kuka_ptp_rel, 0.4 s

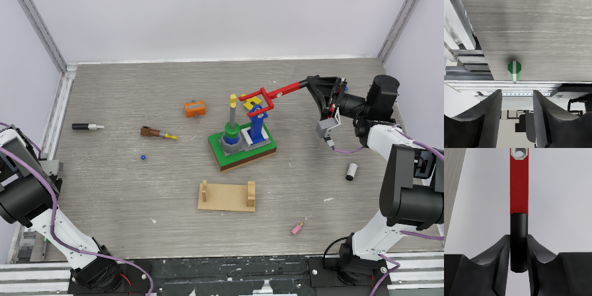R joints -10 94 52 30 -75 -105, 432 -225 240, 42 91 -5, -3 7 100, 18. L joints 38 107 69 -68 -11 35, 150 490 48, -35 -2 -94, 3 -100 1, 34. Camera -182 16 959, 51 -1 -86, -3 -100 -1

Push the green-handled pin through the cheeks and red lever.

R: GRIP(4.4)
L: PTP_REL {A1 1.52, A2 -0.40, A3 -4.59, A4 4.95, A5 -0.15, A6 1.33}
